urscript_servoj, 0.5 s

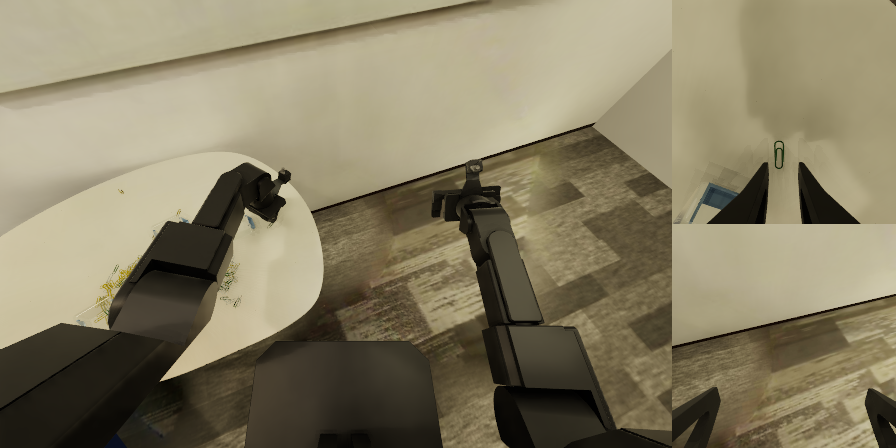R joints -5 9 -1 -85 1 1 35, 602 -280 136, 82 -10 -56, -1 -99 16, 99. L joints 30 -9 -13 49 9 -28 -75, 592 210 35, 1 -1 -100, -54 -84 1, 20. Torso joints 80. Base. Camera 220 26 659, 49 0 -87, 0 -100 0
servoj([-0.0914, 0.1515, -0.0157, -1.4869, 0.0117, 0.0146, 0.6110]) # right
rq_move(3) # right
servoj([0.5230, -0.1649, -0.2337, 0.8576, 0.1520, -0.4898, -1.3142]) # left
rq_move(205) # left
set_torso([0.080])
set_base([0.000, 0.000, 0.0000])

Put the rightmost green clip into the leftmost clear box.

servoj([0.5212, -0.1731, -0.2337, 0.8533, 0.1520, -0.4898, -1.3009]) # left
rq_move(204) # left
set_base([0.000, 0.000, 0.0002])
